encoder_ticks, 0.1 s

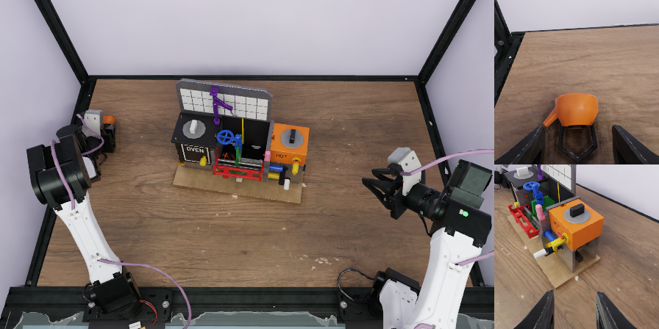R joints -29 46 50 -58 -59 -51, 217 -252 263, 68 60 -42, 68 -74 4, 27. L joints 24 131 62 46 28 10, 525 458 29, 93 -10 -35, -10 -100 1, 47. Camera -178 25 979, 51 -1 -86, 0 -100 1
1717,2571,2619,1389,1382,1464,27,2318,3544,2757,2572,2365,2164,47

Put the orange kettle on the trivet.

1716,2573,2611,1390,1333,1462,28,2313,3567,2783,2546,2352,2157,46
